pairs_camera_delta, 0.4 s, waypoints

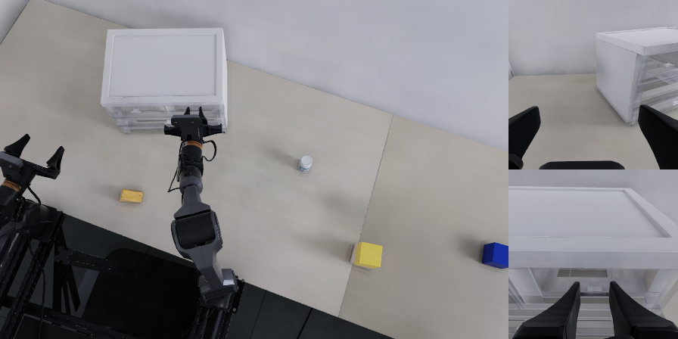R -176 -170 1250, -3 -80 60, 100 -2 1, 29. L -593 -68 1191, 32 -82 47, 94 33 -6, 98. Camera 1328, 1 -30 -95

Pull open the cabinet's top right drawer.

R: position x=+3 y=+50 z=-13 rotation rx=-0.3 ry=-0.1 rz=+0.0 grip=-29
